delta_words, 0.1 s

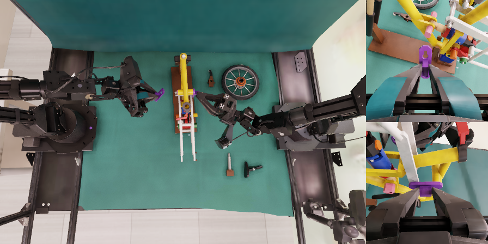R 63 561 215, -89 -7 46, 0 -99 -15, 19. L -85 605 233, 76 62 17, 31 -12 -94, 8. Camera 793, 2 97 22, 100 -2 0

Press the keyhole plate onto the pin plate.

R right 0 close 19 L right 9 down 5 away 3 tipaway 6 cw 1 tipright 8 close 8
